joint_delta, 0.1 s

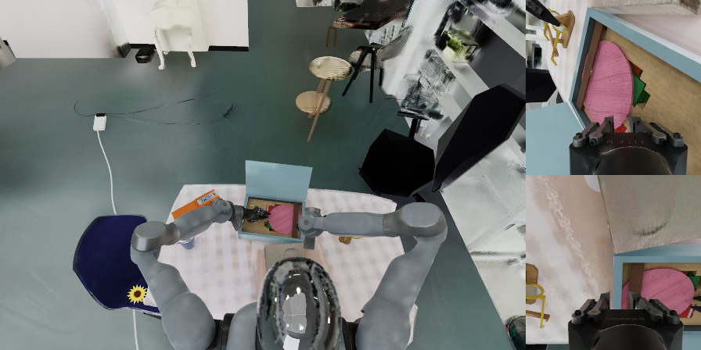R joints 39 58 -96 111 -25 -3 -58, 498 -133 120, 42 -4 -91, 11 99 0, 29. L joints -7 -48 78 -75 19 -23 6, 602 34 55, 32 -72 -62, -25 56 -79, 23. Camera -114 61 1258, 63 0 -78, 2 -100 1

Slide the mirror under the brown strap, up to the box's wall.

R473509488473474497524501 L470526498481499478524501
